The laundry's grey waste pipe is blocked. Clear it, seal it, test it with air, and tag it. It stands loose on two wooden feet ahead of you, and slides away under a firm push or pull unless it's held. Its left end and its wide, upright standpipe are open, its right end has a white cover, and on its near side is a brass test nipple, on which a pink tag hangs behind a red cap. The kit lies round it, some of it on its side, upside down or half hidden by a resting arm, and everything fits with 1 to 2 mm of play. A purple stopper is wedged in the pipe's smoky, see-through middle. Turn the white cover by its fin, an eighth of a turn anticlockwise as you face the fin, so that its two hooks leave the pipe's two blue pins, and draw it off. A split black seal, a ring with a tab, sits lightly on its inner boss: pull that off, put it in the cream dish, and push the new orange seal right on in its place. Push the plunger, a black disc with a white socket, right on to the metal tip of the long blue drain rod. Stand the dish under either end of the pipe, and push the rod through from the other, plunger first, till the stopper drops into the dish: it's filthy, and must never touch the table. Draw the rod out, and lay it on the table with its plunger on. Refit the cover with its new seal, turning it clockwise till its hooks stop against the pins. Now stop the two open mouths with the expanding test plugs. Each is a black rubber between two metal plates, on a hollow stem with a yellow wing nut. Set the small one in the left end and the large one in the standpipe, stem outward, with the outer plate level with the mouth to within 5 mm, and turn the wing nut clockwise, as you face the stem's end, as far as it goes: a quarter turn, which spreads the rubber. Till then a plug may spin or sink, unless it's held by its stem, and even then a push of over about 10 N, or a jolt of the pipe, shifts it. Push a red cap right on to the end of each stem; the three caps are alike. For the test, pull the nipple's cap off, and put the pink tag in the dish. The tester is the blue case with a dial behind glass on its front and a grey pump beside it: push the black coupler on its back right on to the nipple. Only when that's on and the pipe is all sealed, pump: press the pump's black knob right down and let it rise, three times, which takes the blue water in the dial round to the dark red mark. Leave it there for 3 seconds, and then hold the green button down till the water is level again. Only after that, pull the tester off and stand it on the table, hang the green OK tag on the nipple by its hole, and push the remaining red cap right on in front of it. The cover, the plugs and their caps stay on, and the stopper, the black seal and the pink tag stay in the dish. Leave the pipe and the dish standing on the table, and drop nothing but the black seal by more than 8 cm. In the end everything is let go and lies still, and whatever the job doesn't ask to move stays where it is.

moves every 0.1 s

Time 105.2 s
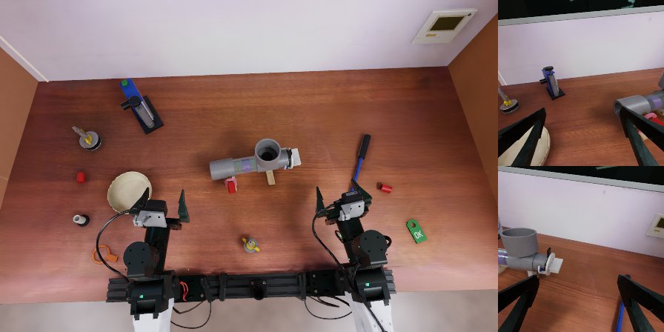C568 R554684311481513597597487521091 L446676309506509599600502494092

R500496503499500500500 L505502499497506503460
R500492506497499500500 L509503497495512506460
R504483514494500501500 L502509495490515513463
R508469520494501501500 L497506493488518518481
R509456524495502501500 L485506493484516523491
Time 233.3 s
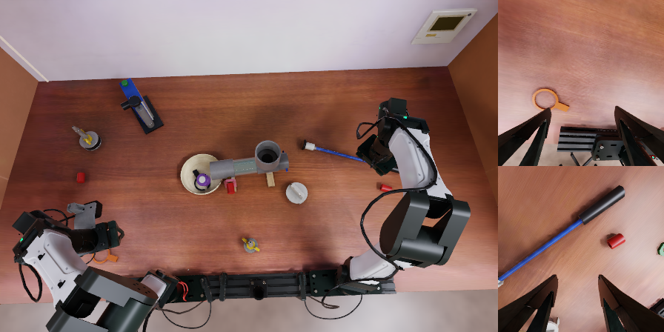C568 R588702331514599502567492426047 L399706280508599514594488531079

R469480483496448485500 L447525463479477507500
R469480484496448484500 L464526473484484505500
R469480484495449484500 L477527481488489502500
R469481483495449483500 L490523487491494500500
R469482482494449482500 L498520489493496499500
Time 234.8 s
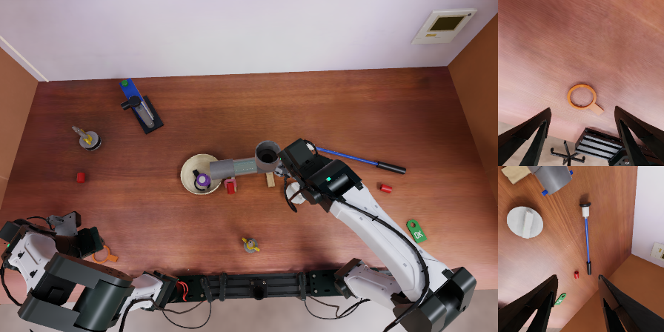C568 R549678314535581546528443577047 L384714274499600504588499548079

R468480488499456473500 L507514490494499497500
R469486487498457472500 L507514490494499497500
R474503487494463472533 L508514491494499497500
R478518488491468472533 L508512491494499496500
R485542489486474469515 L505508494496499497500
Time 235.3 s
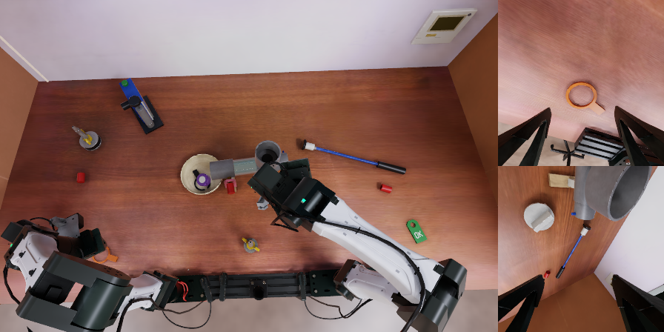C568 R538676311533574558471449581079 L385716272501600501588499548079

R491559488481478466500 L504506496497499498500
R496570487479480464500 L504505496
R496570487479480465500 L504505497
R500561490483483471500 L504505497
R504553494486485476500 L504505497
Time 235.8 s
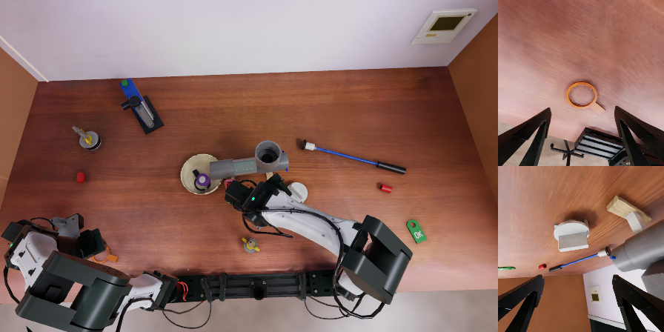C568 R535700308552571548441490580079 L385716272501600501587499548079

R509537498492490485500 L504505497
R511525499495494490500 L504505497
R511514498497496494500 L504504497
R510509497498497495500 L503503498
R510507496498497495500 L502501499
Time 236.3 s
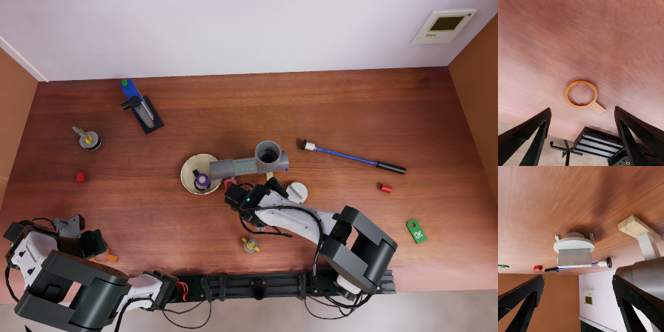C568 R536707309554569548436497577079 L385717271502600499587499549079

R509506496498498495500 L501501499
R508506496498498496500 L501501499
R508506496498498496500
R508506496498498496500
R508506496498498496500
R507506496498498496500
R507506496498498496500
R506505497498498497500
